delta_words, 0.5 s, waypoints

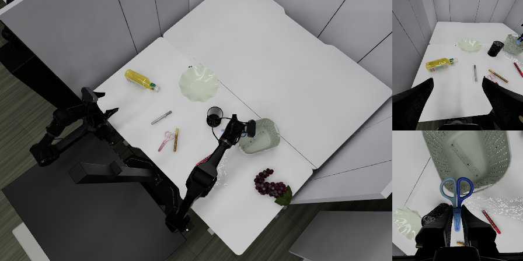R 205 1234 374, 14 97 22, -5 23 -97, 16. L -392 1142 485, 65 53 54, 65 -3 -76, 100. Camera 1392, 1 96 29, 100 -1 0

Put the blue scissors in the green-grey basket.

R right 108 down 66 near 8 tipaway 3 cw 15 close 15 L right 0
